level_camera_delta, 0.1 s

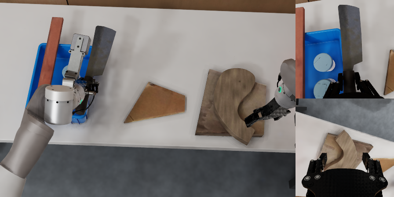R 291 949 383, -13 99 4, -95 -11 -28, 71. L -169 1001 519, 9 78 62, 99 1 -15, 26. Camera 1123, 0 91 42, 100 0 0

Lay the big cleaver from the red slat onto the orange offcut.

R500500500500500500501 L560512488499507500485
